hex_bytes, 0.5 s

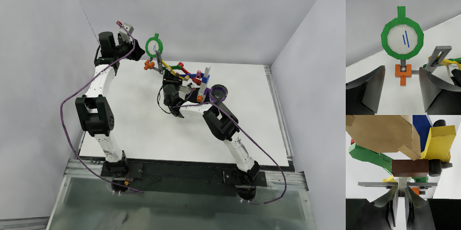R -28 744 658, 13 -1 99, 0 100 1, 12. L -174 635 717, 57 22 79, 82 -6 -57, 54. Camera 930, 0 88 47, 100 0 0

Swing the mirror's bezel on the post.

800800800800800800FFF8847D3A9080F85C7D06DA
